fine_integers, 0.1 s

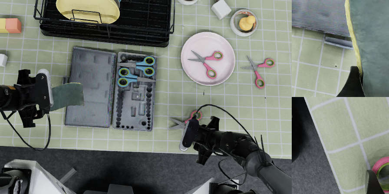R 166 -219 22, 4 16 -99, 96 -29 -1, 31. L 233 234 110, 14 -33 -93, -98 -20 -7, 53. Camera 144 17 864, 16 -7 -98, 8 -99 9
16551,-21913,2172,-24333,-18003,-1984,3063,23317,23419,10993,22615,-18694,4791,5291

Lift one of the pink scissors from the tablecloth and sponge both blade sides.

16638,-21862,1834,-24352,-18025,-2115,0,21708,23641,9611,22148,-18357,3854,1284
